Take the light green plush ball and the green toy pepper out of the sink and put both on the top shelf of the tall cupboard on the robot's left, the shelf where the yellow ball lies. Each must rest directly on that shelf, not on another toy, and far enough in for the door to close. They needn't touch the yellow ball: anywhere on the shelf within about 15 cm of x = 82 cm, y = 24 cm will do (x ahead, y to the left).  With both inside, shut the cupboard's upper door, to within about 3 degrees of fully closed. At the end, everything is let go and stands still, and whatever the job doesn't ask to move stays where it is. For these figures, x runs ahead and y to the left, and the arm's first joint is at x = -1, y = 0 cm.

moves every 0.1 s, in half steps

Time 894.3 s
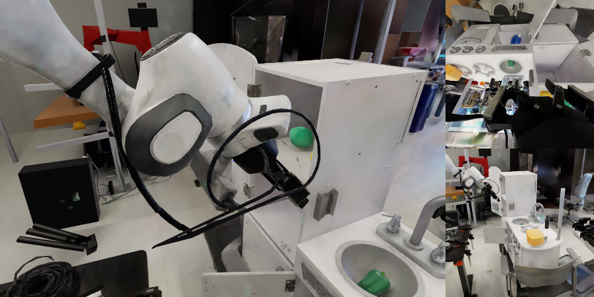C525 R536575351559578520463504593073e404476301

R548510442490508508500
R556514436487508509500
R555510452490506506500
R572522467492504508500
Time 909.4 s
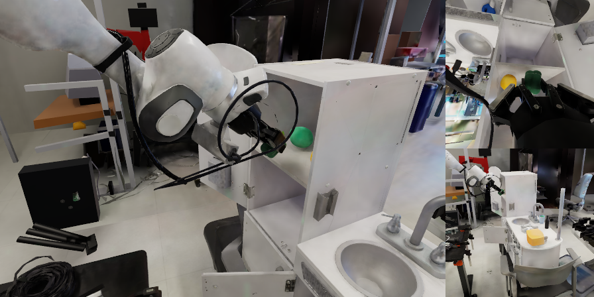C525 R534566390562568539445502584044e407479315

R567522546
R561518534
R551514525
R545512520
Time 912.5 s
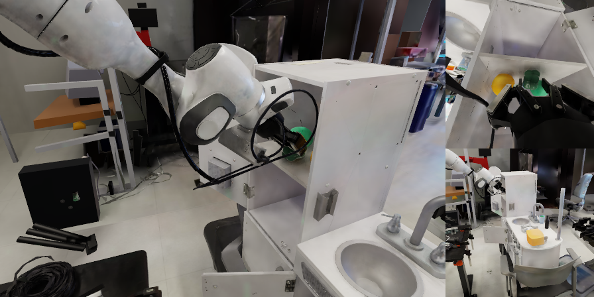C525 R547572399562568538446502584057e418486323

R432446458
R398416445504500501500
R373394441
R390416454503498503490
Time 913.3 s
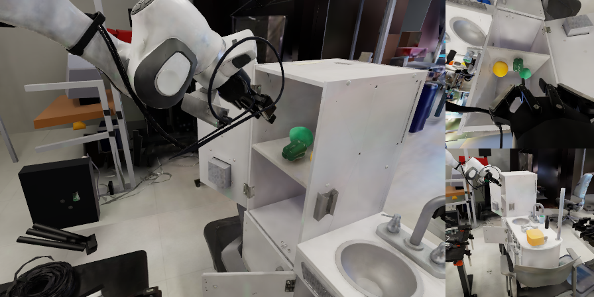C525 R528550397561567542442502581044e400476309

R410388572494484515484
R416386578492482515491
R421386583491482512484
R425388586491482512491
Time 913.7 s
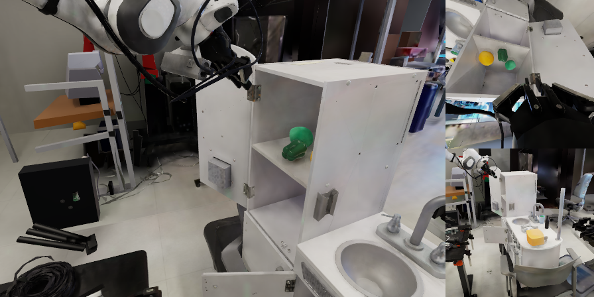C525 R515533409554571546434501575025e394474304

R428388587491482512484
R428388587491482512491
R440392598490482514485
R449396611490482514491
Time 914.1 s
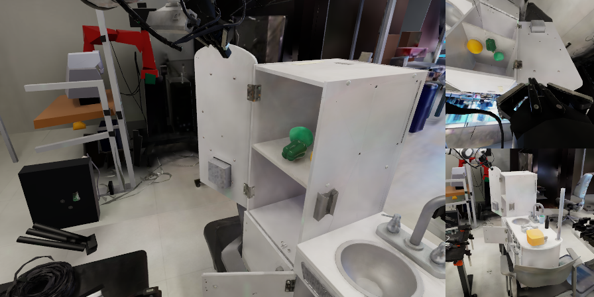C525 R503514422547575547427502569004e393474306

R479424616490484514494
R505448619491486512500
R524468617491488512500
R525484595492490508500
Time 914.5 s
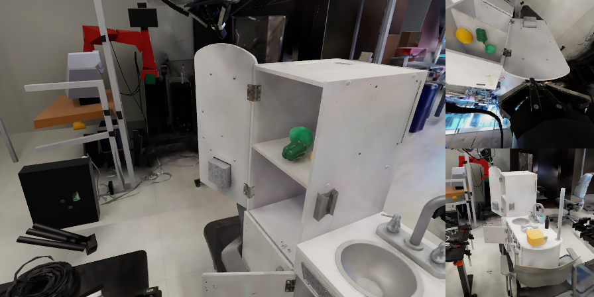C525 R503506436542578546425501566000e399477316

R530498594491490510500
R532508595491490512500
R531510597491490512500
R527506581491490510500
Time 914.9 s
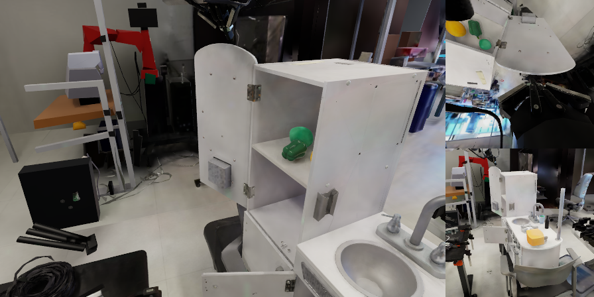C525 R508508446539582543424501565000e407484329

R519520565494490509500
R511528548494492509500
R503532536494492509500
R496530530496492509500
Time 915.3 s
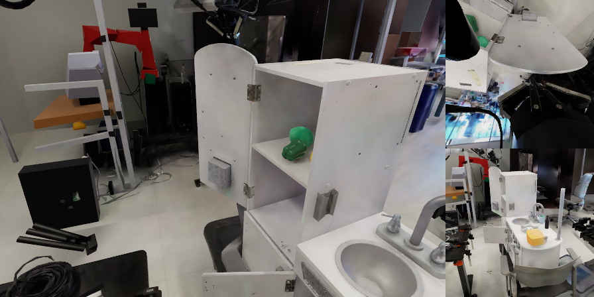C525 R512513452537584540424503565000e413491337

R492524525496492509500
R488518522498490510500
R487514519498490510500
R485512519498490510500
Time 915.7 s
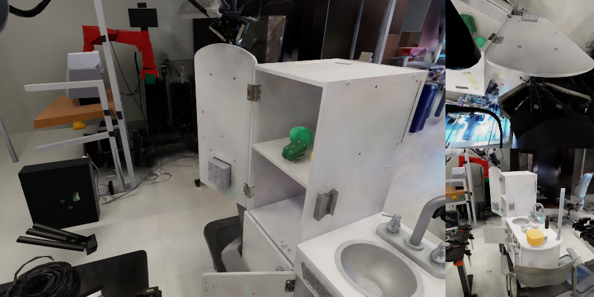C525 R514517453536585538424502565000e415494339

R485512519498492508500
R484514521498492508500
R483510518498490508500
R482504516498492508500
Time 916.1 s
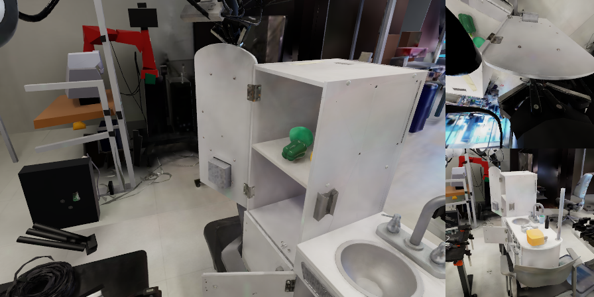C525 R515519454535586538424503565000e416495340

R480500514500492506500
R478496513500492506500
R476496513500490506500
R476496513500490506500
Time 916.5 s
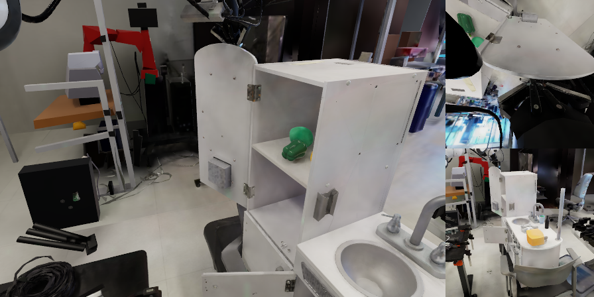C525 R514519454534586538424502565000e417496341

R481496510500492506500
R488498507499496504500
R495500505
hold
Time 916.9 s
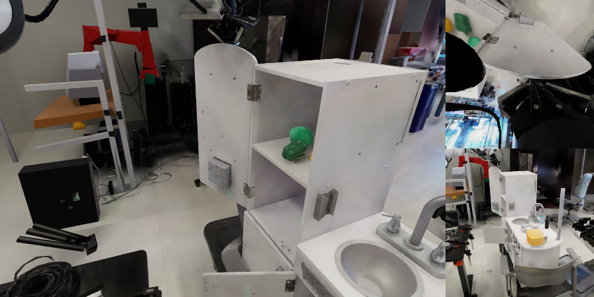C525 R512519455531587539422500563000e417497341

hold
hold
hold
hold
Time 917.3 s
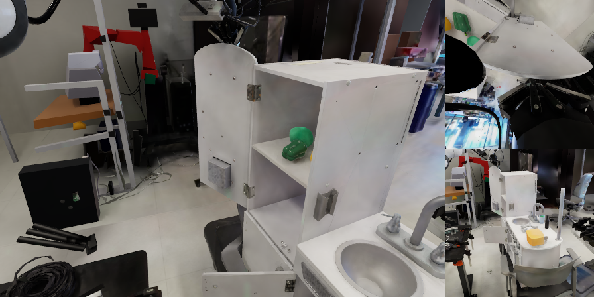C525 R512519456531587539422500562000e417497341

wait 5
R478502480
R456504464498498501500
R433504446497496503500
R415500435495496503500
R411500422495496503500
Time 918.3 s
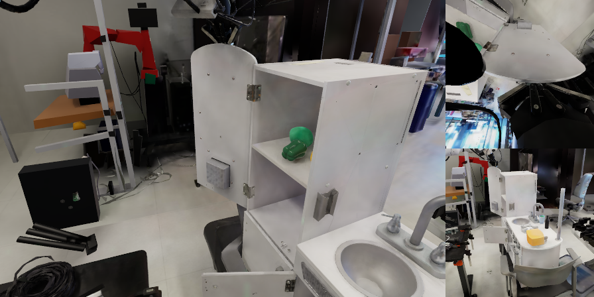C525 R506519451528588538421499562000e412491336

R410504409493496502500
R415510402492498500500
R428512393492500498500
R437514389492502498500
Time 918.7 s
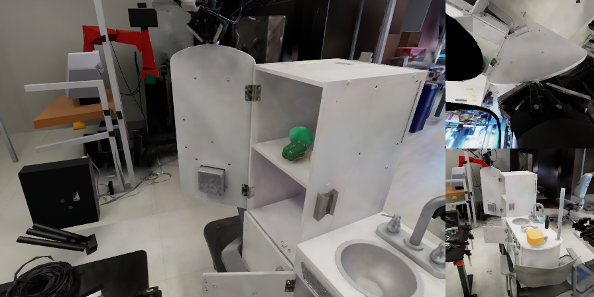C525 R497518442525590535421498561000e405483327

R444514387494504499500
R459514384496508499500
R474512382496510499500
R485512381497514497500
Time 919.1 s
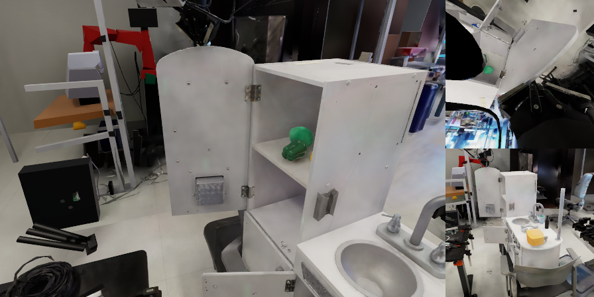C525 R491518427524592532422499562000e398477316

R501512383499516498500
R511512385499518496500
R520512388499518496500
R532512397499520496500
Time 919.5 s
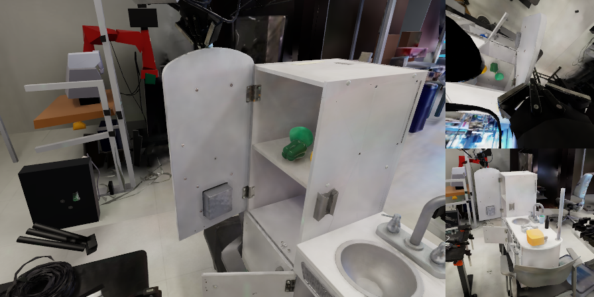C525 R494518410525593529427499568000e394474306

R543510404499522496500
R550510409499522496500
R561510421499522496500
R570510429499522496500
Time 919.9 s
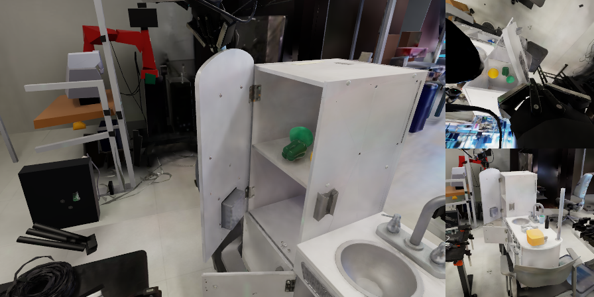C525 R502518397527593526433498575000e393474303

R576508435499522496500
R585508449497520495500
R596506464497518495500
R598504479497516495500
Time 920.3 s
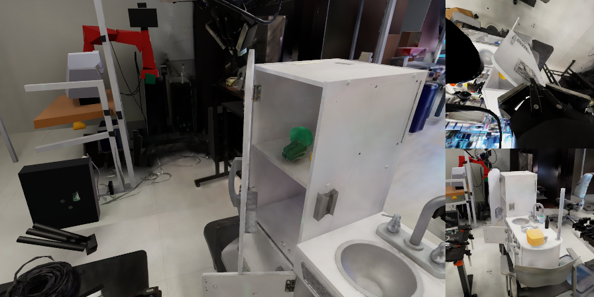C525 R513519388529593523440499580000e396474304

R581504492497512495500
R572504502499510498500
R562502507499508498500
R557500510500506500500
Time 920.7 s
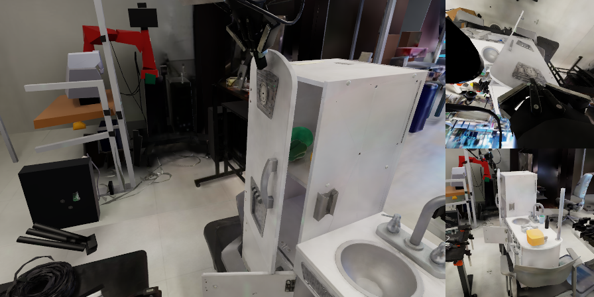C525 R523519387531593521444500583000e401476308

R549500508
R543500509500504502500
R535500507
R532498506
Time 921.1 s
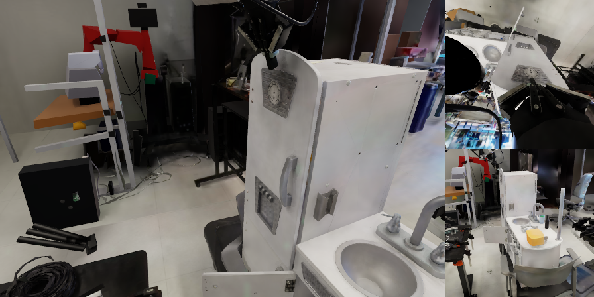C525 R528519388531593520446500584000e406478312

R530498505
R528500503498502500500
R528500503
R522502503
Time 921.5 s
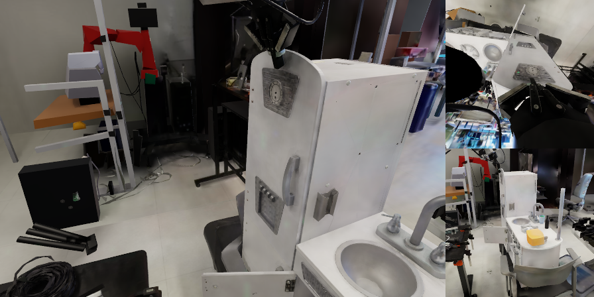C525 R531519388532593520447500585000e408479314

R516502504
R510502502
R510500502
R510500502
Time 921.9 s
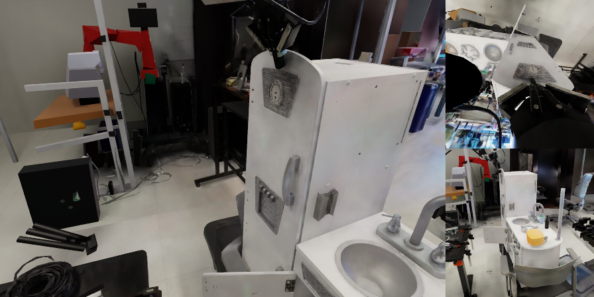C525 R531519388531593519447500585000e409480314

R510500502
R510500502
R510500502
R510500502
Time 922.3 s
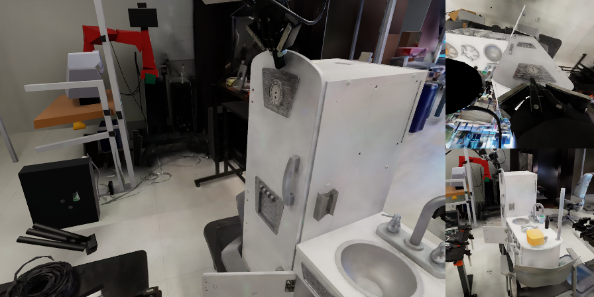C525 R531519388531593519447500585000e409480315

R510500502
R510500502
R510500502
R510500502
R480470489500500498540
R452438478500498498540
R424410464500498498540
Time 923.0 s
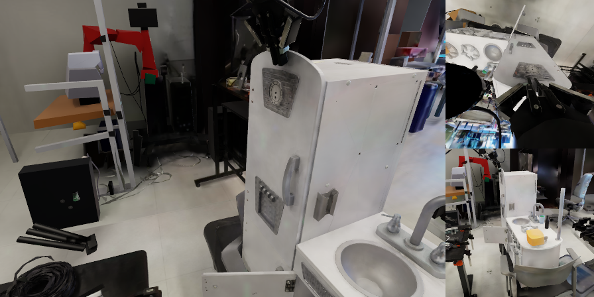C525 R531516388531593520447500585019e408479314

R397392451500498498540
R406420456498498500540
R426454467496498501540
R450492477496500501540
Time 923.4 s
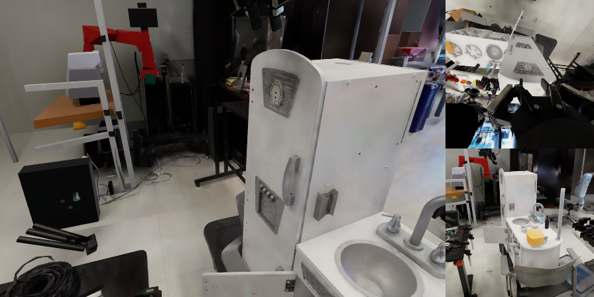C525 R523502384532592523445498584053e403477309

R467516485493502502536
R472522487493502502526
R472516487494502500516
R474510489496502501506
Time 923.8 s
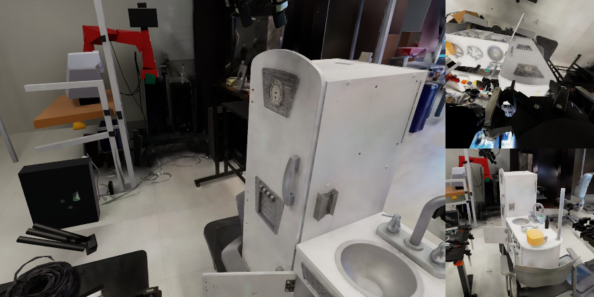C525 R521503383532593521445500583089e402476308

R476506490
R484504492
R491504494
R499504498
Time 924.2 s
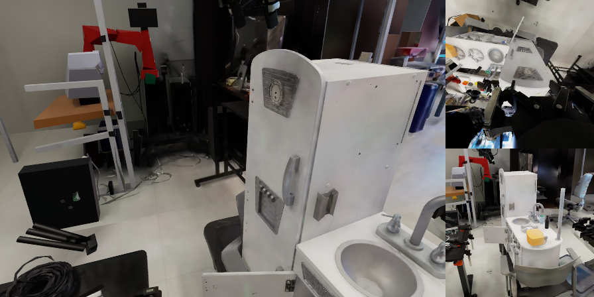C525 R518504381531593520446500584089e399475306

R504504501
R507502504
R507500504
R507498504
R507498506
R507498506
R507498504
R507498504
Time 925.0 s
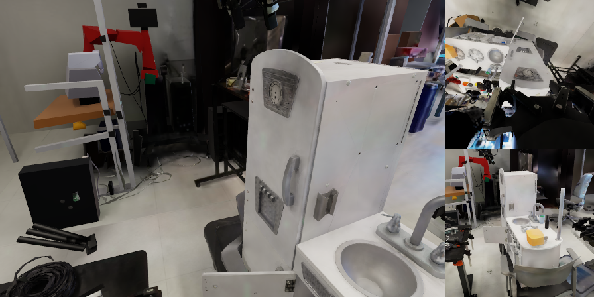C525 R517504381531593520446500584089e399475306

R507498504
R505498503
R505498503
R504498501
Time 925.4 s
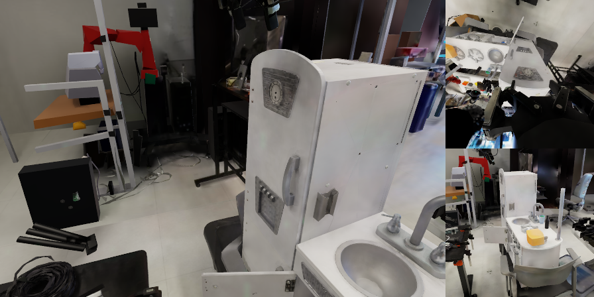C525 R518504382531593520446500584089e399475306

R504498501
hold
hold
hold
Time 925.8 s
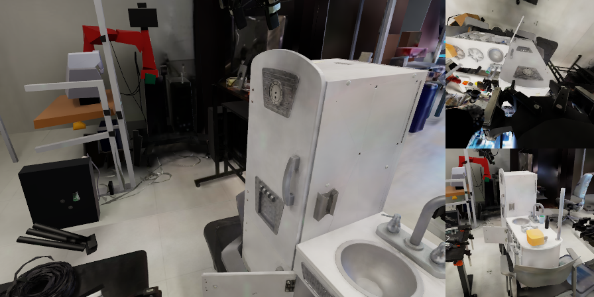C525 R518504382532593520446500584089e400475306

hold
hold
hold
hold
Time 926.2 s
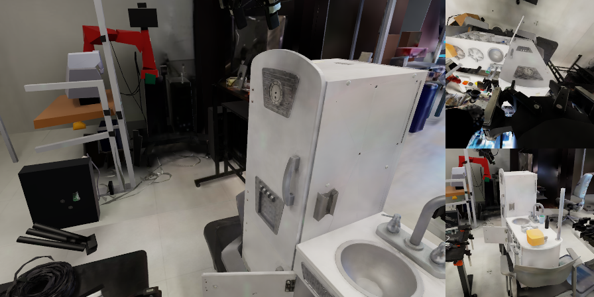C525 R518504382532593520446500584089e400475306

hold
hold
hold
hold
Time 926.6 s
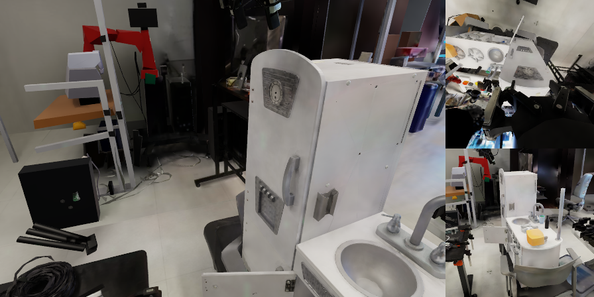C525 R519504382532593520446500584089e400475306

hold
hold
hold
hold
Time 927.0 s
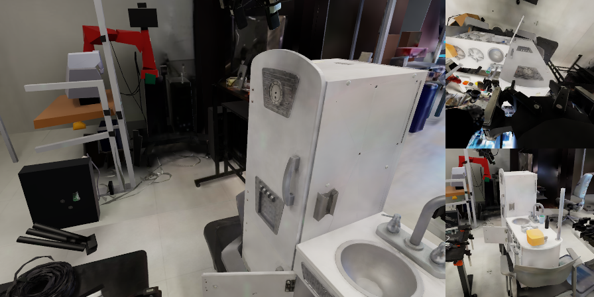C525 R519504382532593520446500584089e400475306

done
